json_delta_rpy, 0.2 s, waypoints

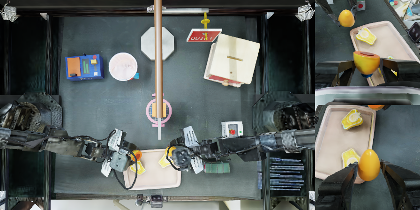R -118 -50 85, -20 71 -68, 97 24 -3, 35. L -130 77 94, -26 -72 -64, -95 31 3, 33. Camera 19 -3 861, 4 0 -100, 0 -100 0

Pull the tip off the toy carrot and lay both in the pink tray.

{"right": {"position": {"x": -48.2, "y": -0.3, "z": 0.8}, "rotation": {"roll": -17.1, "pitch": -4.3, "yaw": 7.7}, "grip": 0.00}, "left": {"position": {"x": -38.1, "y": 18.3, "z": -3.6}, "rotation": {"roll": 9.6, "pitch": -5.0, "yaw": -6.9}, "grip": 0.01}}
